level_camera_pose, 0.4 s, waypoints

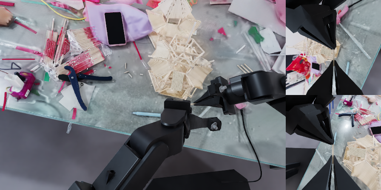R 194 537 232, -72 70 2, -11 -14 98, 3. L 144 534 219, 36 64 67, 7 70 -71, 3. Camera 699, 5 90 43, 100 -5 0
R548634308428570502489486598003 L536634305536564567507570429003

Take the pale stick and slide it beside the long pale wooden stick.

R548634308428569502489485598000 L536633305537564568508571430022
